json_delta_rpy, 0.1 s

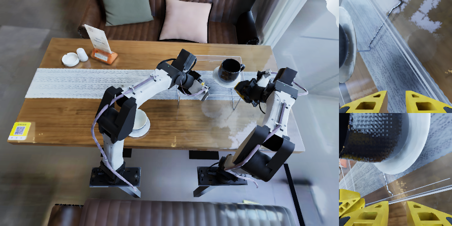R 316 -291 204, 64 43 -64, -30 -63 -71, 15. L 350 -135 169, 20 -66 -72, -58 51 -63, 15. Camera -152 22 873, 47 -3 -88, -1 -100 2

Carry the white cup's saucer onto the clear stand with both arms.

{"right": {"position": {"x": -7.6, "y": 9.1, "z": -0.8}, "rotation": {"roll": -3.0, "pitch": -1.7, "yaw": 2.7}}, "left": {"position": {"x": -3.7, "y": 12.8, "z": 0.6}, "rotation": {"roll": -0.4, "pitch": 3.4, "yaw": 2.5}}}
